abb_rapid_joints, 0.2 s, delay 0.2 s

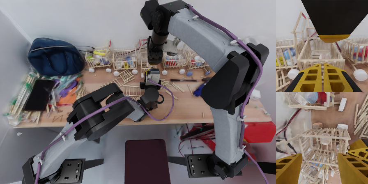R joints 28 134 132 -71 9 116, 471 -91 129, 33 -1 -94, -94 -2 -33, 57. L joints -57 147 78 78 -55 7, 415 -77 72, 100 -3 8, -3 -100 0, 0. Camera 48 9 540, 47 -4 -88, -3 -100 3
T_ROB_R: MoveAbsJ [28.0,133.7,131.6,-71.1,9.4,115.7], vmax, fine, tool0;
T_ROB_R: g_MoveTo 56.6;
T_ROB_L: MoveAbsJ [-56.7,147.0,77.7,77.6,-54.9,6.7], vmax, fine, tool0;
T_ROB_L: g_MoveTo 0.0;

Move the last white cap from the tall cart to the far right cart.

T_ROB_R: MoveAbsJ [28.6,133.6,130.5,-72.9,8.4,116.0], vmax, fine, tool0;
T_ROB_R: g_MoveTo 48.0;
T_ROB_L: MoveAbsJ [-58.1,145.6,78.1,74.1,-59.4,6.6], vmax, fine, tool0;
T_ROB_L: g_MoveTo 35.0;
